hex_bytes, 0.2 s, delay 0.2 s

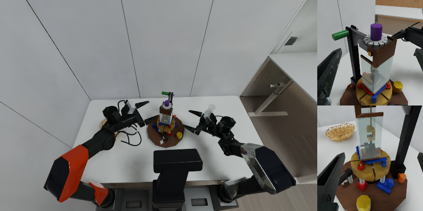R 139 610 388, -87 1 49, 49 -1 87, 91. L -46 524 388, 88 0 48, 48 0 -88, 91. Camera 831, -2 79 62, 100 2 0

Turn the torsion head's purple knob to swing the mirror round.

8008008008008008000138048067B7800800800000
